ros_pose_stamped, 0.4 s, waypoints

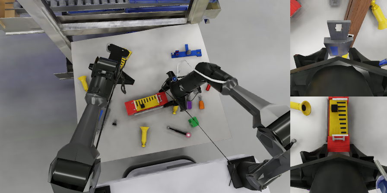R 341 -38 22, -6 55 -84, 99 10 0, 50. L 447 146 87, 31 2 -95, 48 86 18, 44. Camera 161 84 750, 27 -6 -96, -19 -98 1
right_pose: {position: {x: 0.3411, y: -0.0376, z: 0.0219}, orientation: {x: -0.642, y: -0.711, z: -0.190, w: 0.214}}
right_gripper: {position: 0.0499}
left_pose: {position: {x: 0.4468, y: 0.1459, z: 0.0874}, orientation: {x: 0.262, y: 0.952, z: 0.051, w: 0.150}}
left_gripper: {position: 0.0444}

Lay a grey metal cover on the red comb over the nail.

right_pose: {position: {x: 0.3410, y: -0.0376, z: 0.0219}, orientation: {x: -0.642, y: -0.711, z: -0.188, w: 0.215}}
right_gripper: {position: 0.0075}
left_pose: {position: {x: 0.4063, y: 0.1026, z: 0.0900}, orientation: {x: 0.418, y: 0.895, z: -0.038, w: 0.151}}
left_gripper: {position: 0.0000}
